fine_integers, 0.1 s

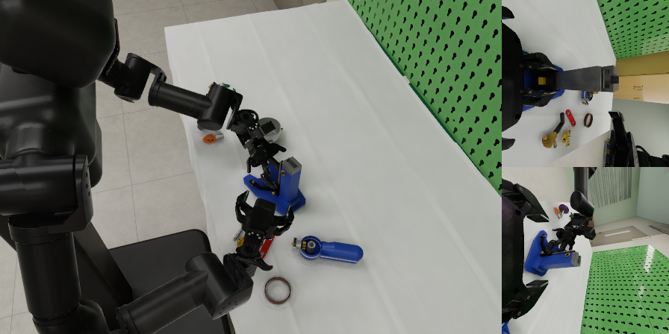R 427 -102 166, 49 85 -20, 84 -52 -14, 105. L 495 12 60, 35 -80 -49, -92 -40 -1, 43. Camera 242 -662 1050, 14 60 -79, 97 -23 0
42743,-10170,16564,-18074,-8697,-13533,10500,49531,1238,5999,19350,-12793,11481,4281

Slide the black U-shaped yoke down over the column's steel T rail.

42757,-10179,16550,-18082,-8693,-13525,10500,49530,1237,5987,19368,-12790,11468,3072
